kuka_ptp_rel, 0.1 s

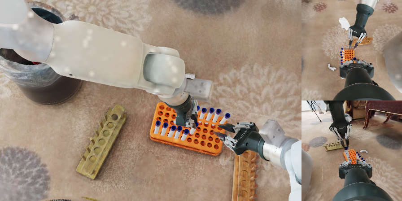R joints -54 64 12 86 -10 -19 -57, 456 -96 205, 28 65 -71, 92 -39 1, 24. L joints -23 -67 91 -86 -60 32 19, 439 -28 235, 2 -34 -94, -100 -3 -1, 15. Camera 87 -15 1212, 36 12 -92, 31 -95 0

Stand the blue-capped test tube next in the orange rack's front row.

R: PTP_REL {A1 0.12, A2 -0.03, A3 0.02, A4 -0.16, A5 0.05, A6 0.10, A7 -0.09}
R: GRIP(25.1)
L: PTP_REL {A1 -1.11, A2 -1.78, A3 1.50, A4 1.23, A5 -1.66, A6 -0.94, A7 -0.13}
L: GRIP(0.0)
